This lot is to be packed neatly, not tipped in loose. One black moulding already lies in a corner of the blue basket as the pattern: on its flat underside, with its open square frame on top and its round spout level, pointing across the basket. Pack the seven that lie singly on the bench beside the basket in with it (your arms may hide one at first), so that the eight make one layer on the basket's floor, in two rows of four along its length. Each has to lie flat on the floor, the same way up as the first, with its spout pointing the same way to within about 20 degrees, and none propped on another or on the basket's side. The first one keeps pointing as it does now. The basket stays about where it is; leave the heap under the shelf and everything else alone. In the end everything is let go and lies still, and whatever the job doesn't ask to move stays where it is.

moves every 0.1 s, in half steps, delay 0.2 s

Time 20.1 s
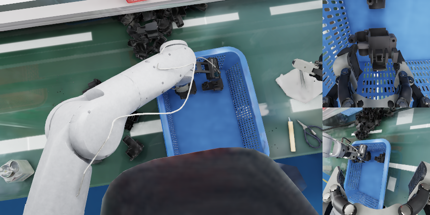C579 R588671315442554561580552530121e614684213 L518738311514599501516499401060e465629263

L500522500
L502514499
L502508499500500500517
L500504500500500500517e493516499
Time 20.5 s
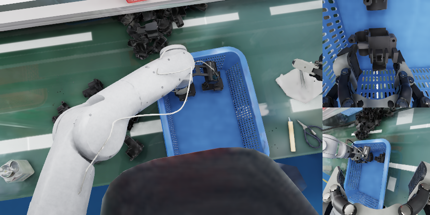C579 R588671315442554561580552530121e614684213 L519744311515599501517498401060e466636262

L500502500500500500515e493514499
hold
hold
hold
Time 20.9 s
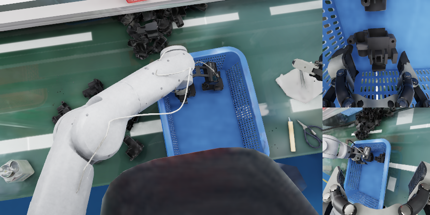C579 R588671315442554561580552530121e614684213 L519745310515599501517498401076e465638262

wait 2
L498488501
L496474502
L503438503
L509412505
L502386506500488500500e457430511
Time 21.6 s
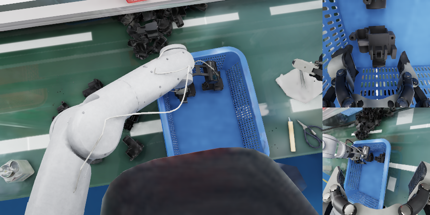C579 R588671315442554561580552530121e614684213 L518741310515599500517498402076e463634263

L490372502497476499500e441422509
L449402487494458496507
L404440477495444498507
L376472467494440500509
